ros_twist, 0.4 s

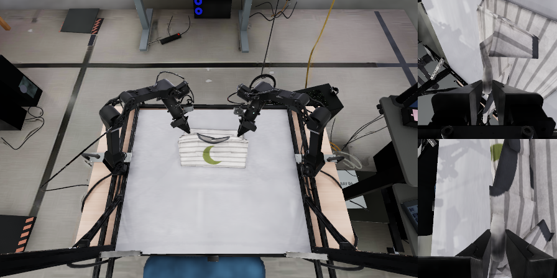R 145 -120 139, -61 46 -65, 72 -1 -69, 12. L 157 120 143, -60 -50 -63, 72 0 -69, 12. Camera -295 19 1035, 42 0 -91, 1 -100 0

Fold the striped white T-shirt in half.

right_twist: {linear: {x: 0.041, y: -0.002, z: -0.042}, angular: {x: -0.03, y: 0.08, z: -0.01}}
right_gripper: {position: 0.000}
left_twist: {linear: {x: 0.038, y: -0.001, z: -0.040}, angular: {x: 0.03, y: 0.09, z: 0.02}}
left_gripper: {position: 0.000}
